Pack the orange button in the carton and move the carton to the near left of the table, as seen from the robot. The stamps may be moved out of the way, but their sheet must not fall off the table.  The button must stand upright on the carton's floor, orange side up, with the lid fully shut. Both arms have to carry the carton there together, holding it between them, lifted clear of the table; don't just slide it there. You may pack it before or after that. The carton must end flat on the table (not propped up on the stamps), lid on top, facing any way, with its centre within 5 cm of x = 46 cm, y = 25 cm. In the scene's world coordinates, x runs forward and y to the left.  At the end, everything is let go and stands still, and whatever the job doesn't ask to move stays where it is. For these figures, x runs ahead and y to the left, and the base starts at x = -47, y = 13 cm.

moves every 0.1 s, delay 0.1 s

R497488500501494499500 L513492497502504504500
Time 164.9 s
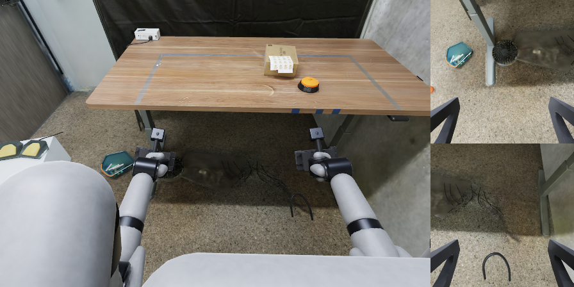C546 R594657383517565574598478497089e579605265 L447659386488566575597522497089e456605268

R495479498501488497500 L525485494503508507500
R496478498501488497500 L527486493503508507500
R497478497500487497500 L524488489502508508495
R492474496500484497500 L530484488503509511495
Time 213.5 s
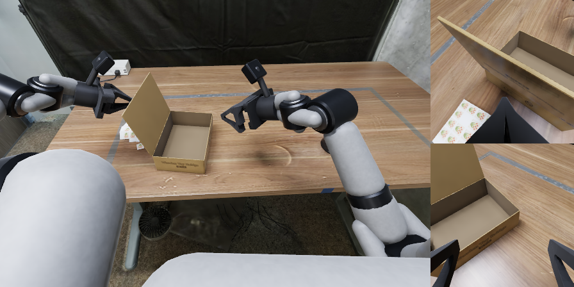C547 R507589366435549559569504572089e574596273 L439587372573553544551500414000e401543262

R532505499497503496500
R541505499497504496500
R523506497497502498500
R521507496497502498500e517493494
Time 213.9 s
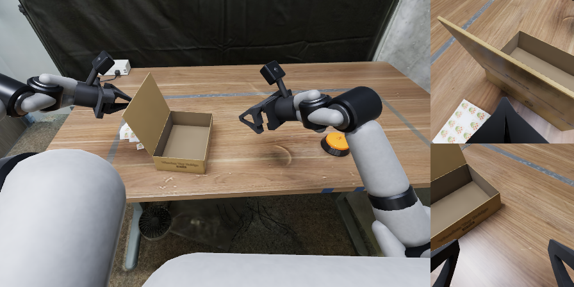C547 R519590367441553560573503568089e581594270 L439587372573553544551500414000e401543262

R529506496497502497500e523490493
R543506501498505494500
R525504499499502497500
R520505496497501498500
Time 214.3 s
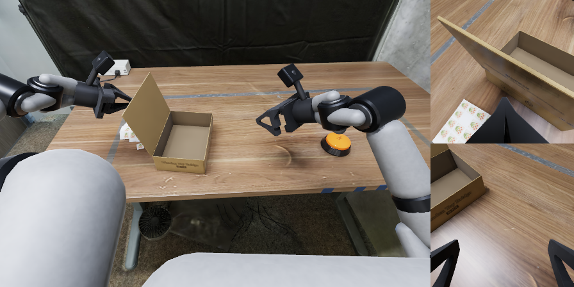C547 R530592366445558561576503565089e587591267 L439587372573553544551500414000e401543262

R529506496496502498500
R540506498497504496500e524485490
R522506496497501497500e520486493
R525506498498502496500
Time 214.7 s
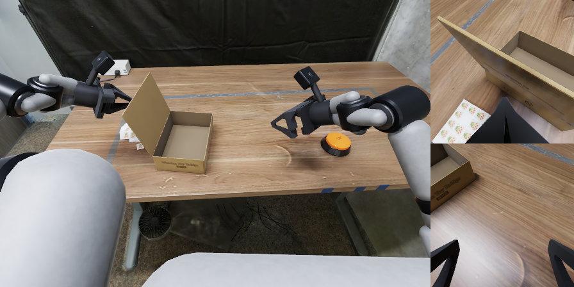C547 R540594364448562559577504564089e593588264 L439587372573553544551500414000e401543262

R534505501498504496500
R541507500497505496500
R522508497496502498500
R524508497496502498500e516485493
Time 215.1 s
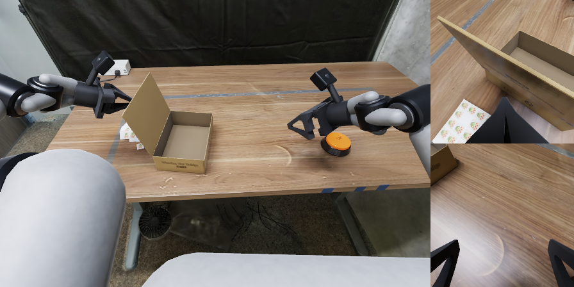C547 R553595363455566560581501559089e599584260 L439587372573553544551500414000e401543262

R530506497497502498500e519482491
R544507500497505495500
R527506499497503497500
R523507498497502498500
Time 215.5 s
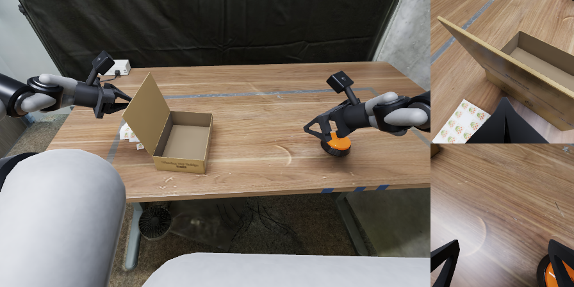C547 R564597362458569559582501557089e604579257 L439587372573553544551500414000e401543262

R530506498497503497500
R538507498496504496500
R525505498497502498500e510486494
R520504499498501498500
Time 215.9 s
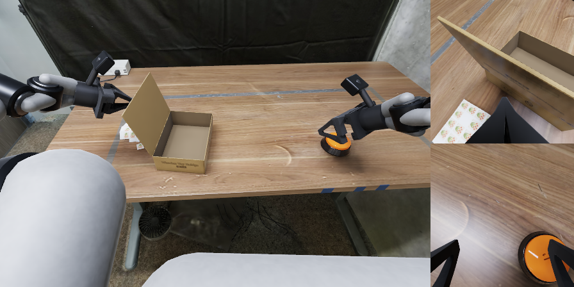C547 R575599361463573557584501554089e607575254 L439587372573553544551500414000e401543262

R520504499498502498500
R522503500499503498500
R516503499499501499500
R513503499499501499500
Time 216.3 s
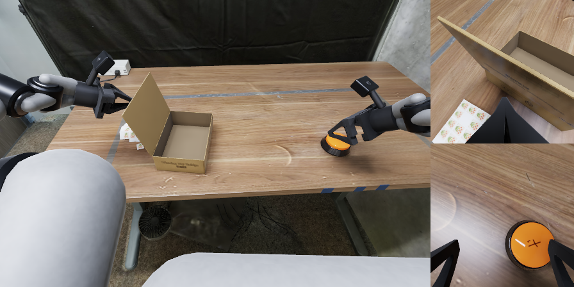C547 R582601361465575557586501552089e609573253 L439587372573553544551500414000e401543262

R512502500
R510501500499501499500
R510501500
R510501500499501498500
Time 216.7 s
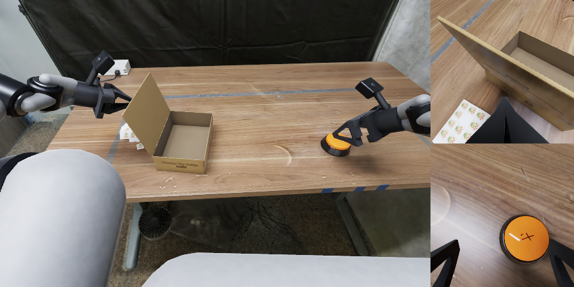C547 R584601360466576556586501551089e609572252 L439587372573553544551500414000e401543262

R512501500
R508501500
R506500501
R503500501e503494500
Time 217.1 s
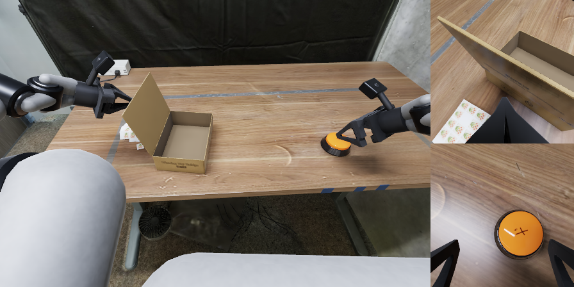C547 R587602360467576556586500550089e610570252 L439587372573553544551500414000e401543262

R503500501
R502500500
R503500500
R502501500
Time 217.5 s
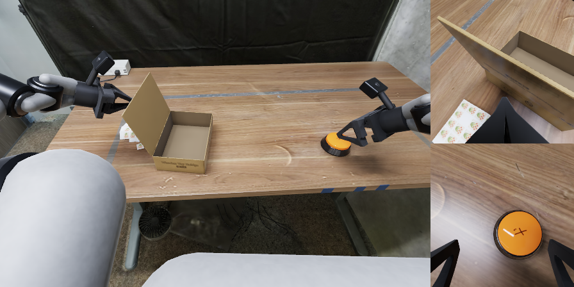C547 R587601360467576555586500551089e611569252 L439587372573553544551500414000e401543262

hold
hold
hold
hold
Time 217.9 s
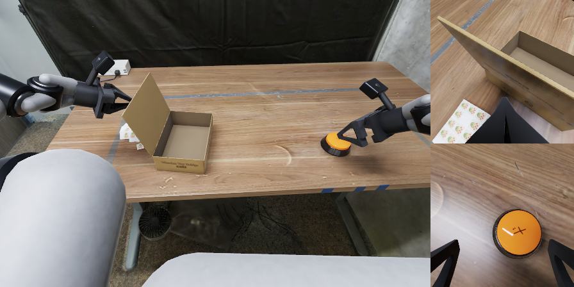C547 R588602360468577556586500550089e611569252 L439587372573553544551500414000e401543262

hold
R503512509
R506522516
R507523515
R505515513
R502510513
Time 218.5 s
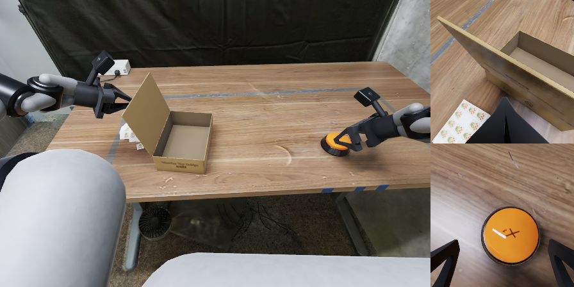C547 R590610364468577555587501550089e610569254 L439587372573553544551500414000e401543262

R501512509
R500510506
R499504505
R498504503
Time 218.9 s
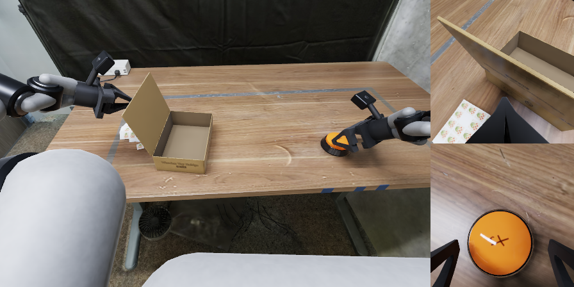C547 R592615367469577556587500550089e610569256 L439587372573553544551500414000e401543262

R497505501
R497508500
R497508500
R497509500
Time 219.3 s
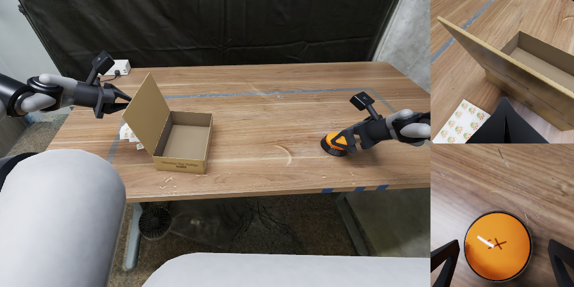C547 R592616368469577556587499550089e609570257 L439587372573553544551500414000e401543262

R497507500
R497505500
R497502500
R497501500
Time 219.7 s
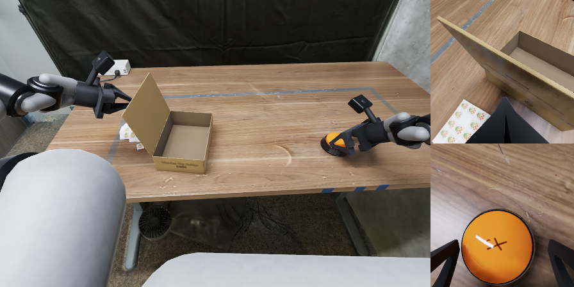C547 R592619368468577556587499550089e609571257 L439587372573553544551500414000e401543262

R497501500
R497501500
R498501500
hold
hold
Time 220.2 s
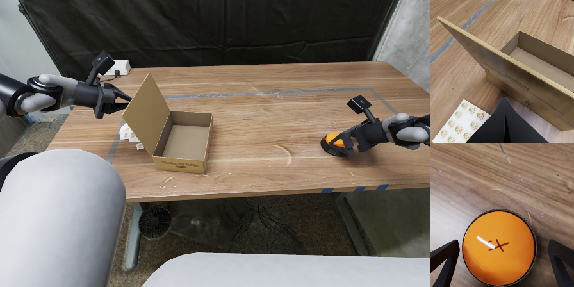C547 R591619368468577556587499550089e608571257 L439587372573553544551500414000e401543262

hold
R497501500499500500494
R495502502500500500494
R497501502500500500468
R501499502500501500472
R502499501500501500478
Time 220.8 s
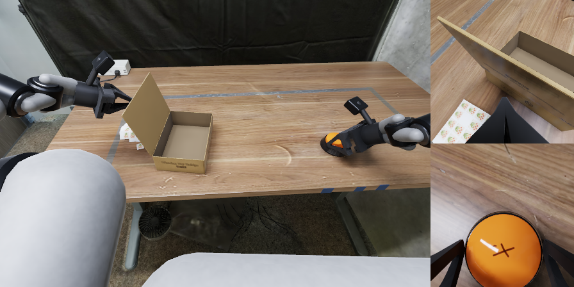C547 R590620368467577555586500550078e608572257 L439587372573553544551500414000e401543262

R501498501500500500478
R501498500500500500478
R501494500
R501490501
R501488501
R500485501
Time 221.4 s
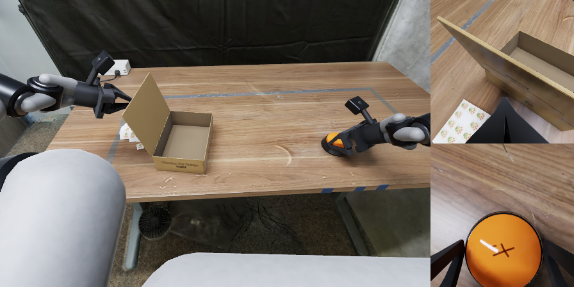C547 R590620368468577555587501549078e608571258 L439587372573553544551500414000e401543262

R491478502501498499490
R484475501501496499490
R474473502502493500490
R469477501501492500490
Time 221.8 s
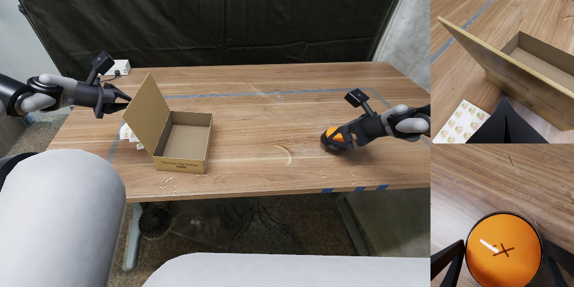C547 R587613369467577554585500552078e609569259 L439587372573553544551500414000e401543262

R464479499500491500490
R475484499500494501490
R474485501501494501490
R467490499500492501490
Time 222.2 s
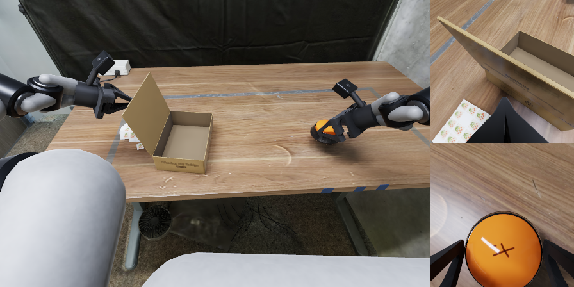C547 R577607369463577551581500559078e609567262 L439587372573553544551500414000e401543262

R458487499501490501490
R474488501501494500490
R474489501501494500490
R468492500501492500490
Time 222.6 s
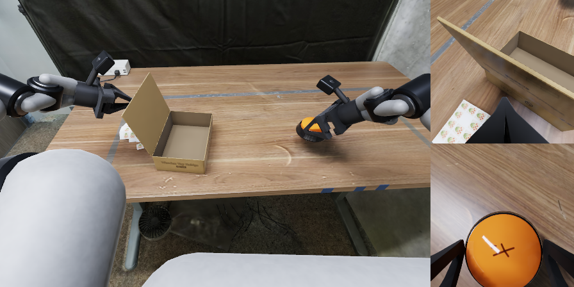C547 R564604369457577547575500567078e607566266 L439587372573553544551500414000e401543262

R459491499501491501490
R472490501501494500490
R473489501501494500490
R468490500501492500490
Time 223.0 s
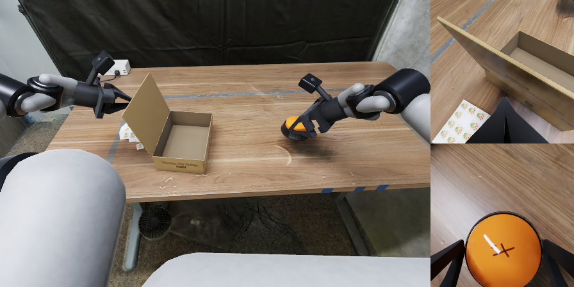C547 R552602369453577543568500574078e604566271 L439587372573553544551500414000e401543262

R459490499501491501490
R473491501501494501490
R475491502501494500490
R471493501500493500490
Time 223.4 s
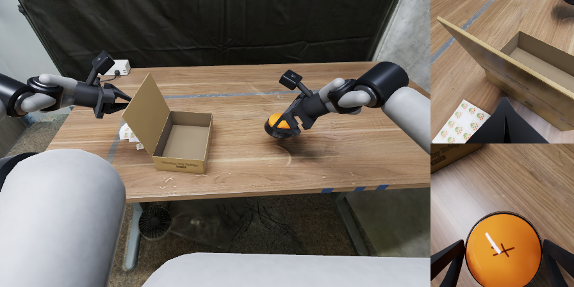C547 R539600369449577538560500580078e601565277 L439587372573553544551500414000e401543262

R460491499500492501490
R473491501501495501490
R474492502501494500490
R470494501500493500490
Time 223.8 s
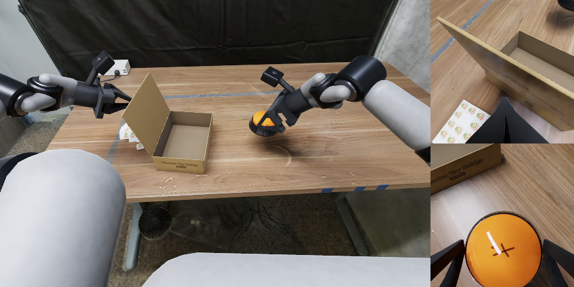C547 R528598369446577534553500585078e597565281 L439587372573553544551500414000e401543262

R460492499500491501490
R472491500501494501490
R474493501501494500490
R469496500500493500490
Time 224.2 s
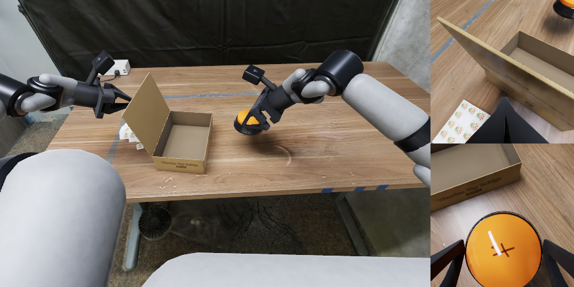C547 R517597369443577529545500589078e592564287 L439587372573553544551500414000e401543262

R460495499500491501490
R471492500501494501490
R473493501502495501490
R468497501501494500490
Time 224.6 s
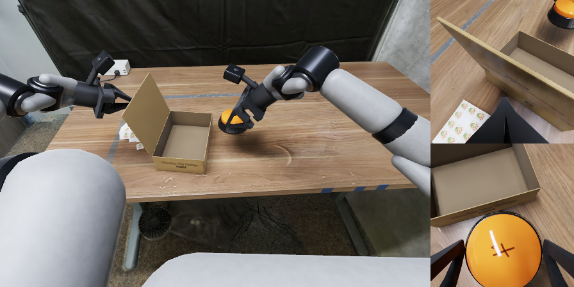C547 R504596369441577524537500593078e585562293 L439587372573553544551500414000e401543262

R460499498500492501490
R470494498500494501490
R473494501501495501490
R468498501501494500490
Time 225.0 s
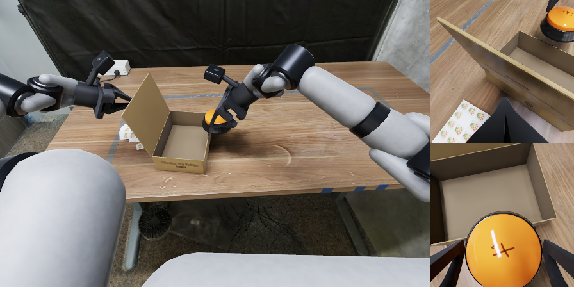C547 R493596369439577519530500595078e577562298 L439587372573553544551500414000e401543262

R462500498500493501490
R469496497500494501490
R477495500501495501490
R480498500501496500490
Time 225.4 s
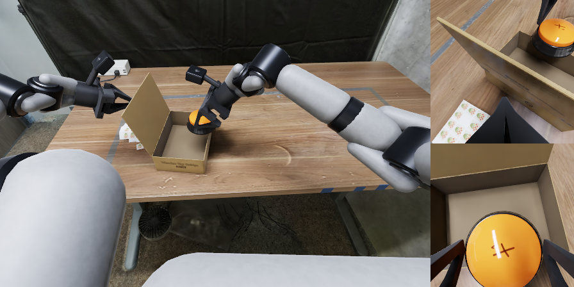C547 R482597369438577515524501597078e571561301 L439587372573553544551500414000e401543262

R480499499500496500490
R481497498500496501490
R486496500501497501490
R489498500
